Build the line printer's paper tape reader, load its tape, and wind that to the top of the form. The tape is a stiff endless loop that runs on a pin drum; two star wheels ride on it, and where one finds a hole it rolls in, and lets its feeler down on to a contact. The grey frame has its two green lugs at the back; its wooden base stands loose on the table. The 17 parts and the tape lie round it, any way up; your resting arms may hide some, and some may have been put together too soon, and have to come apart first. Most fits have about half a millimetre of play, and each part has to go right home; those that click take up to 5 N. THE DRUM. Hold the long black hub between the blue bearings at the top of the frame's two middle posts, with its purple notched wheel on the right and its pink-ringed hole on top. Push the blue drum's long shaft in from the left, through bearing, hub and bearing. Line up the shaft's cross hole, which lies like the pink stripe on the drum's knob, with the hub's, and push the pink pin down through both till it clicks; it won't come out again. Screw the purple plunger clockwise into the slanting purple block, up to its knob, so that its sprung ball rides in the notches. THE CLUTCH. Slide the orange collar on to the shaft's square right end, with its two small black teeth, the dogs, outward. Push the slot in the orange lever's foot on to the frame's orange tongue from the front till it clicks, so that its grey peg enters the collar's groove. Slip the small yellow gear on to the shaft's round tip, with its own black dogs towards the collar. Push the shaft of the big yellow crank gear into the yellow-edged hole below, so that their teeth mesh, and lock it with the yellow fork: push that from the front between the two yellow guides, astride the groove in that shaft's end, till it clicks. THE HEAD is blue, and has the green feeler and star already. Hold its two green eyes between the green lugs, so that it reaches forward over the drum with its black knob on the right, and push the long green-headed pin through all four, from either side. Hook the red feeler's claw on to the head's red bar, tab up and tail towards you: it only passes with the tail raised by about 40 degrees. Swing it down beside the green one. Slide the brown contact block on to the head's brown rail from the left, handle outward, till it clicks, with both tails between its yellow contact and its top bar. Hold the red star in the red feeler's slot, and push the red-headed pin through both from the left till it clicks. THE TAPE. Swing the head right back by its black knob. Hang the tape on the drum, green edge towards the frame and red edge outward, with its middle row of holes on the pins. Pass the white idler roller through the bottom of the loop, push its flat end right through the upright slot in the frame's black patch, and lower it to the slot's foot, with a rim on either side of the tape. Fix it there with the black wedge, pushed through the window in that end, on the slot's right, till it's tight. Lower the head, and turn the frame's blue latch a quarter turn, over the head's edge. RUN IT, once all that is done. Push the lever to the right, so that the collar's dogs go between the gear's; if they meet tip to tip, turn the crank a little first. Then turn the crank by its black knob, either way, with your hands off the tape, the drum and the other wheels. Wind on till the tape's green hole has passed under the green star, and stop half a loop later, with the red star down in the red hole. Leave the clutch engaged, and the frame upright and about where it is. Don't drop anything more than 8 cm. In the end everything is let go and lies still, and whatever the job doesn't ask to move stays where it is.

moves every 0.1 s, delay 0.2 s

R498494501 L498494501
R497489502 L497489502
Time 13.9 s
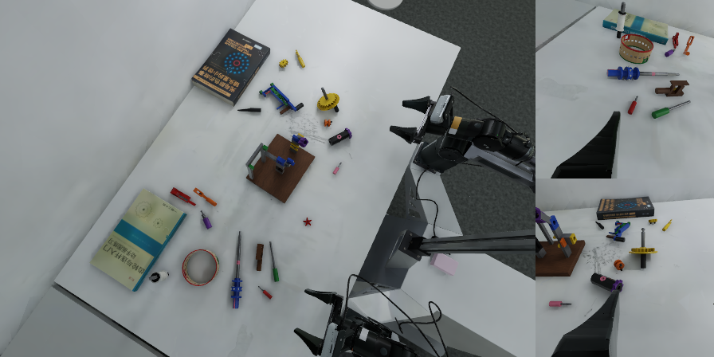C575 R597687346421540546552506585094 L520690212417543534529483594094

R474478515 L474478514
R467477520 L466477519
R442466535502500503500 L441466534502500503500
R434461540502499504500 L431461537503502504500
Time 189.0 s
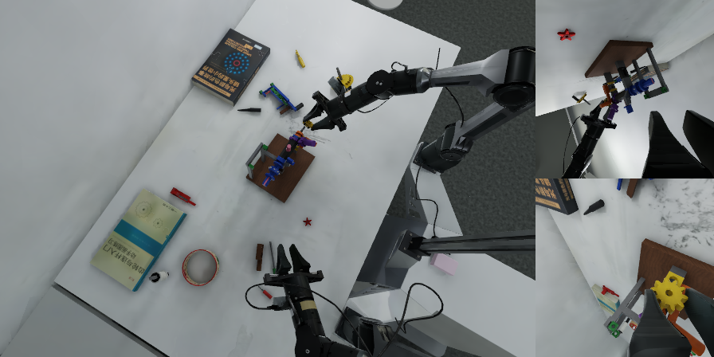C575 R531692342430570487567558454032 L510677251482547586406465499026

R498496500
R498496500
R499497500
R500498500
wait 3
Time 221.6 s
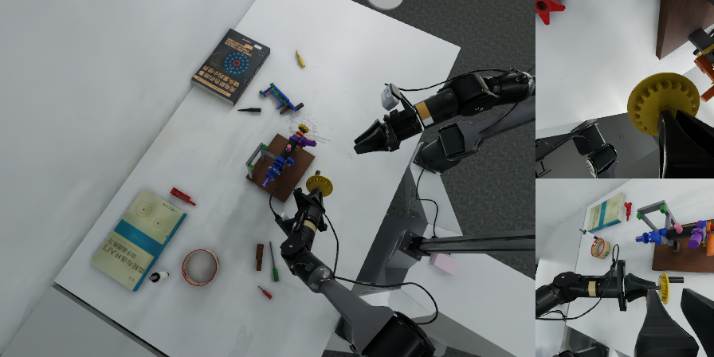C575 R553658305429566477532560574026 L536693290536555575444448565010

R496555477499494489500
R488544481500496494500
R485530486500498497500
R486523489
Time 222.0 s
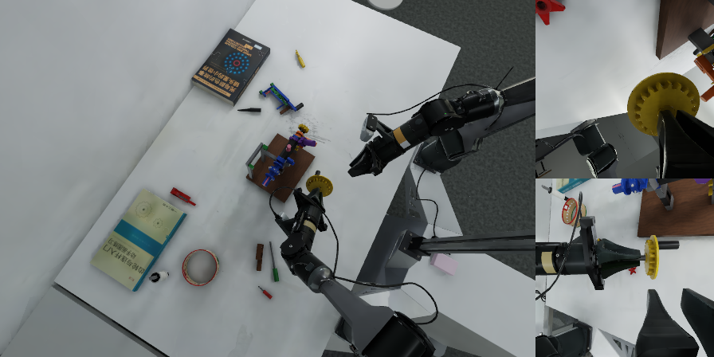C575 R553678298442576472536555575026 L536693290536555575444448565010

R492514492
R496509494
R499506495
R500505496
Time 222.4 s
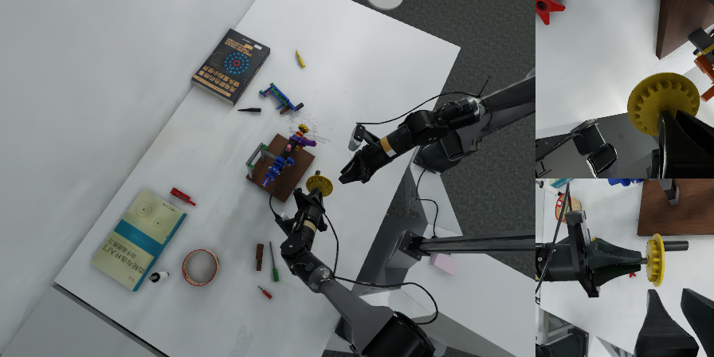C575 R550682296441576472536555575026 L536693290536555575444448565010

R500505496
R500505496
R500504496
R500502497
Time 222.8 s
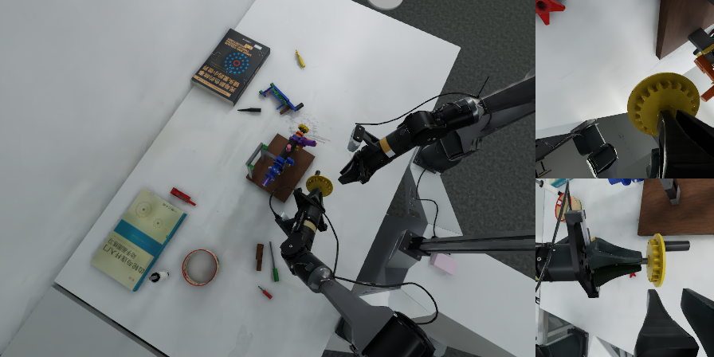C575 R550683296442577472536555575026 L536693290536555575444448565010

hold
hold
hold
hold
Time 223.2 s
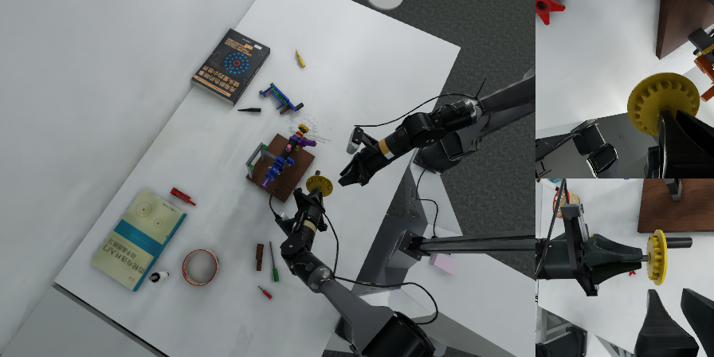C575 R550683295443577471536555576026 L536693290536555575444448565010

R496505498
R492511497
R488515495500500502500
R488515495
R492512497
R494510498
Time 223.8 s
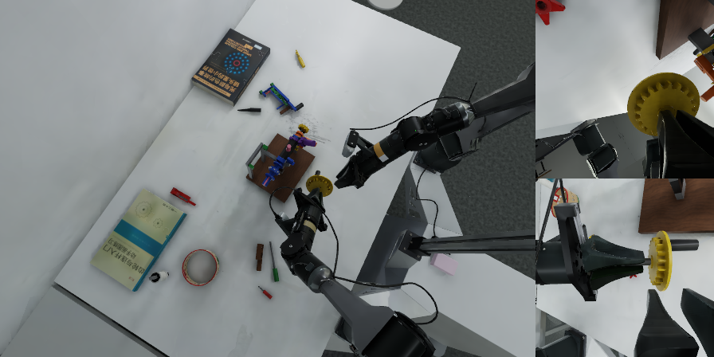C575 R547687294442576471535555575026 L536693290536555575444448565010

R495509498
R495509498
R495508498
R496506498
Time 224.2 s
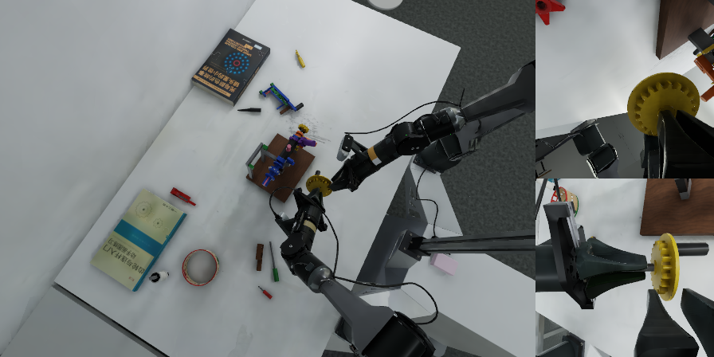C575 R545690293442576471535555575026 L536693290536555575444448565010

R496505498
R495505498
R496504498
R497501499
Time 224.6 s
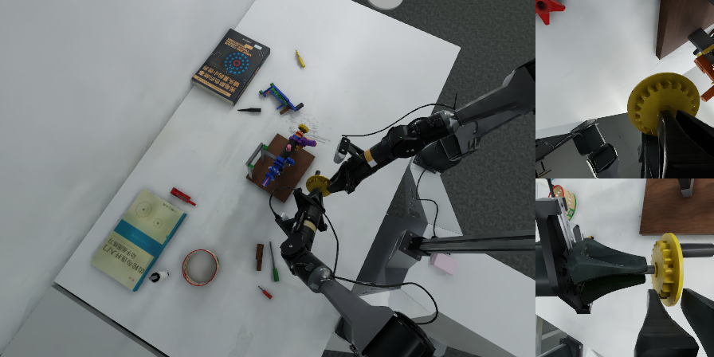C575 R544693292442576471535555576026 L536693290536555575444448565010

R498499500
R499498500500500501478
R499498500500500501478
R499498500500500501490
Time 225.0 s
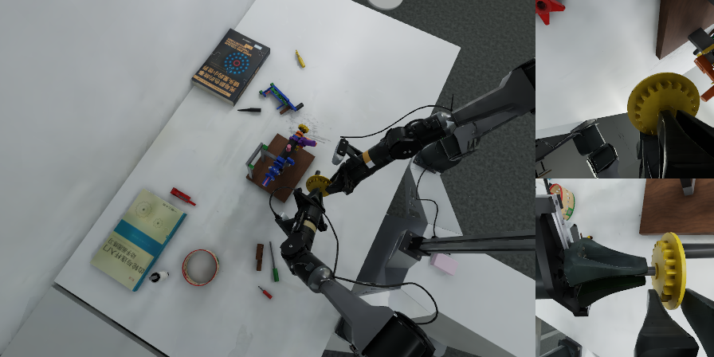C575 R543693292442576471535555576014 L536693290536555575444448565010

R499499501500500501493
R499499501500500501493
R499499501500500500493
hold
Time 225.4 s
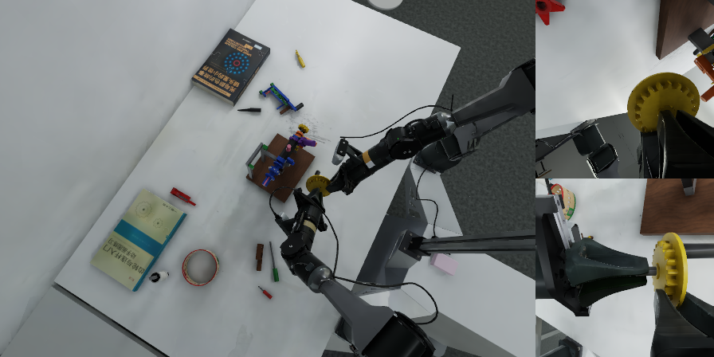C575 R543693292442576471535555575012 L536693290536555575444448565010

hold
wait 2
L500500500500500500514
L500500500500500500514
L500500499500500500511
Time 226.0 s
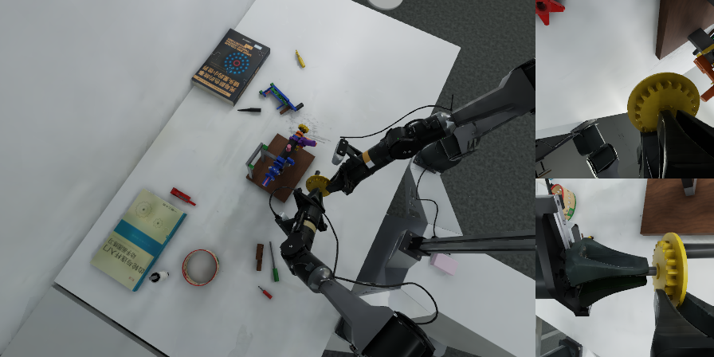C575 R543693292442576471535555575012 L536693290536555575444448565011

hold
hold
hold
L499498497
L498496494
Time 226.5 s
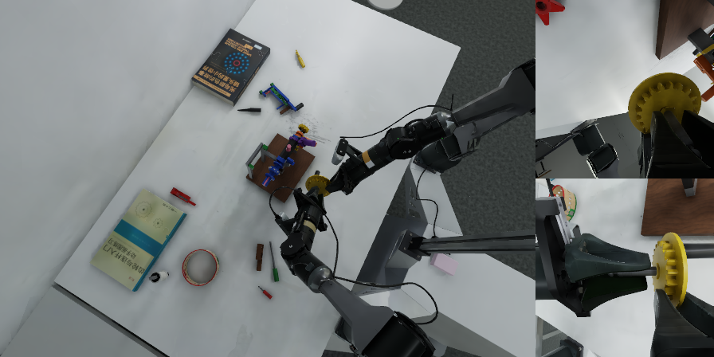C575 R543693292442576471535556575012 L536693290536555575444448565022

L495493489
L494490485
L494489483
L494489482
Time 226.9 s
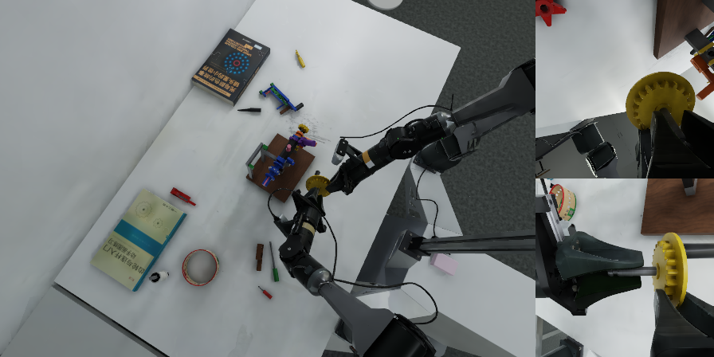C575 R543693292442576471535556575012 L534691287535555576444448564022

L497493487
L499497492
L501499496
L501500497
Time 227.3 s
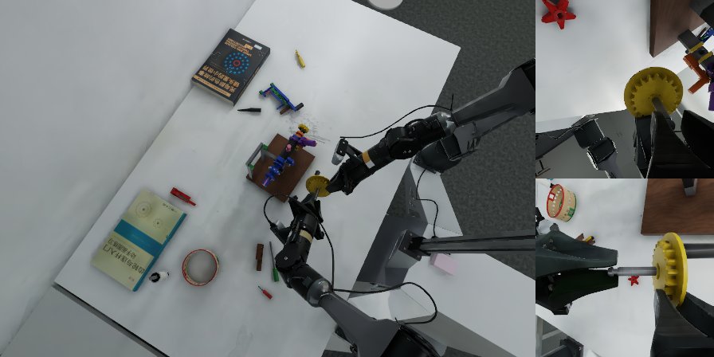C575 R543693292442576471535556575012 L532688284536554576444448564022

L501500497
L501500497
L501500498
hold
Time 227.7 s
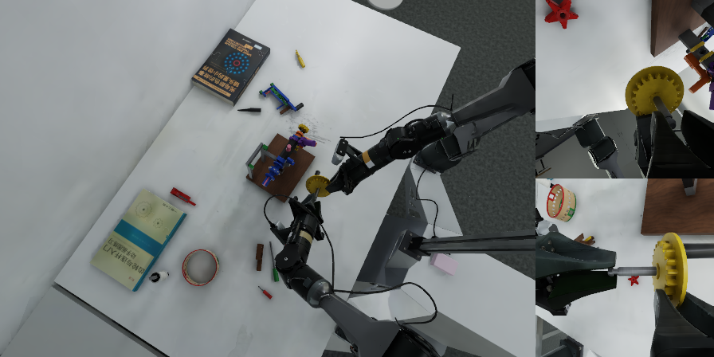C575 R543693292442576471535556575012 L532688283536555576444448564022

hold
hold
R502500508500503500490 L497496495
R505501516500506500490 L494492490
R510503530500511500490 L487488481501495498500
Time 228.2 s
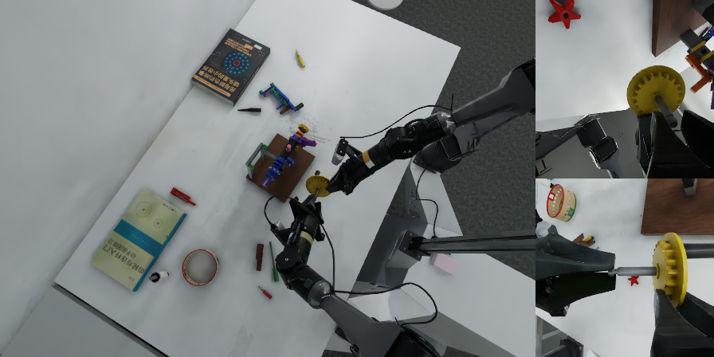C575 R543693292442577471536555575012 L532688282536555575444448565022

R514503541500515501490 L482486476500490497500
R517502551500519503490 L476485469500481494500
R520502557501521505490 L471485465500474492500
R515501546501517505490 L469485460502468489500
